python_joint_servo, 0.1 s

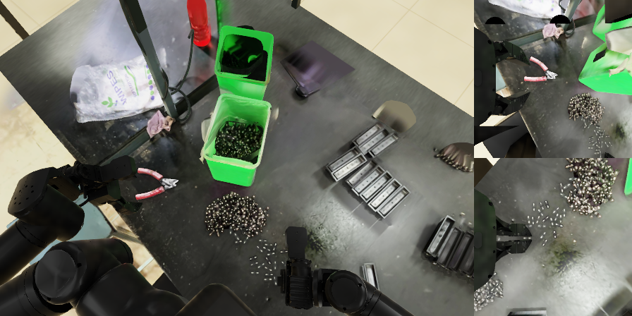R joints -77 -37 107 -122 -140 34 -68, 243 -68 14, 0 0 -100, 62 -78 0, 8. L joints 72 19 58 -159 -3 56 -63, 131 421 91, 28 -6 -96, -52 -85 -10, 74. Camera 145 39 991, 27 24 -93, 67 -74 0
right.servo_j([-1.340, -0.654, 1.866, -2.128, -2.444, 0.589, -1.191])
right.gripper.move(0.008)
left.servo_j([1.253, 0.335, 1.012, -2.777, -0.059, 0.985, -1.092])
left.gripper.move(0.074)

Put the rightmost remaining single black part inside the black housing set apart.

right.servo_j([-1.373, -0.672, 1.851, -2.155, -2.497, 0.599, -1.218])
right.gripper.move(0.000)
left.gripper.move(0.075)
